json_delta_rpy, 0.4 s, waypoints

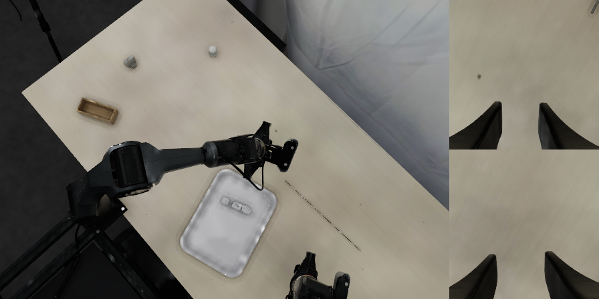R 269 -228 96, 6 -9 -99, -86 -51 0, 39. L 452 91 78, 41 -7 -91, -84 -41 -35, 29. Camera 221 10 1023, 15 17 -97, 73 -68 0

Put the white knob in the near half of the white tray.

{"right": {"position": {"x": 0.3, "y": 0.1, "z": -0.1}}, "left": {"position": {"x": 34.3, "y": 133.2, "z": 9.1}, "rotation": {"roll": -11.4, "pitch": -0.7, "yaw": 28.0}, "grip": 0.30}}
